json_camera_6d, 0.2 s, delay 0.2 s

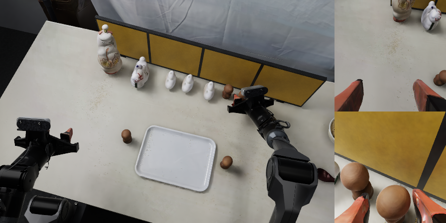R 282 -59 1065, -17 -52 84, 98 -18 8, 53. L -311 57 812, 6 -39 92, 99 10 -3, 57. Camera 985, 0 -43 -90
{"right": {"position": [0.282, -0.059, 1.065], "rotation": [-0.106, -0.836, -0.538, 0.980, -0.179, 0.085], "gripper": 0.053}, "left": {"position": [-0.311, 0.057, 0.812], "rotation": [0.079, -0.914, -0.398, 0.995, 0.097, -0.026], "gripper": 0.057}}

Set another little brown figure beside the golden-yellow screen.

{"right": {"position": [0.285, -0.063, 1.064], "rotation": [-0.102, -0.829, -0.549, 0.980, -0.178, 0.086], "gripper": 0.055}, "left": {"position": [-0.311, 0.057, 0.812], "rotation": [0.079, -0.914, -0.398, 0.995, 0.097, -0.026], "gripper": 0.058}}
